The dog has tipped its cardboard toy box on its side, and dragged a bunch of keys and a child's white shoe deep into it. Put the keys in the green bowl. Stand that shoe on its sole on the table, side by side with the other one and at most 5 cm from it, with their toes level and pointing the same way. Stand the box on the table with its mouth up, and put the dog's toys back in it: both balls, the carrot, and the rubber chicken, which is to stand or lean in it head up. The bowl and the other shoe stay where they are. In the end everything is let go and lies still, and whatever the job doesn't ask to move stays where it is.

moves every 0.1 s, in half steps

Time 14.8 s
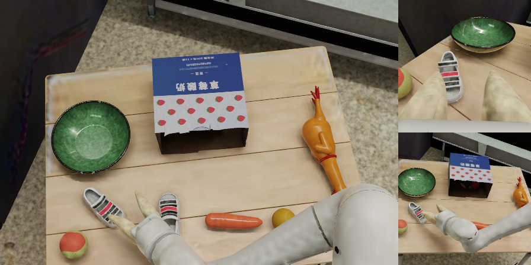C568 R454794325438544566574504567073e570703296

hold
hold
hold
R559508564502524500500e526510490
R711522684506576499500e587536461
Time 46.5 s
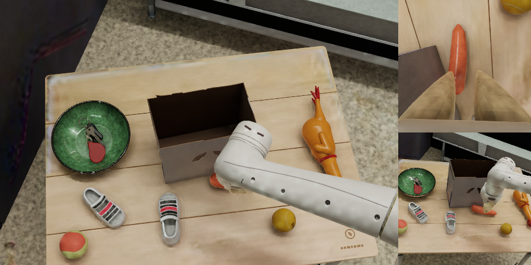C568 R521795338501600509497509401034e586684277

hold
hold
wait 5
R501510504504506501524
R501520508508512499524
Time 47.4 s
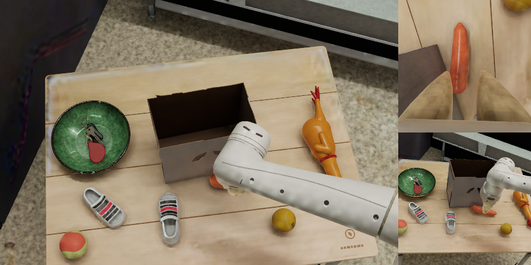C568 R521796340501599512494512401051e586684277

R501528504504508499512
R499526504
R501524504
R501520504
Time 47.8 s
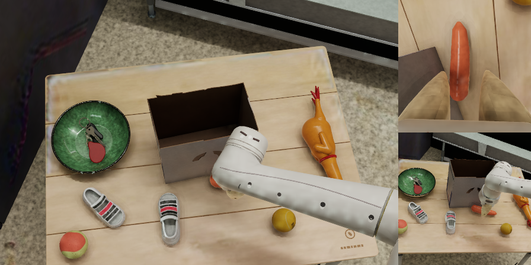C568 R520801340502599512492513401058e586686279

R501520504
R501518504
R501516504
R501514504
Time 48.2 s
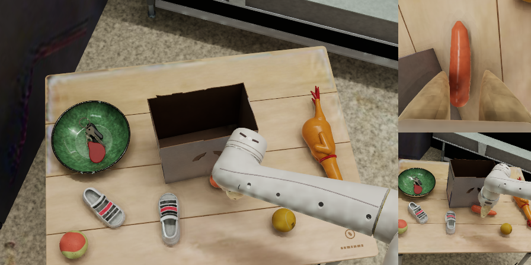C568 R521805341502599512492512401058e585689280

R499512504
R500512502
R502508502
R502506502
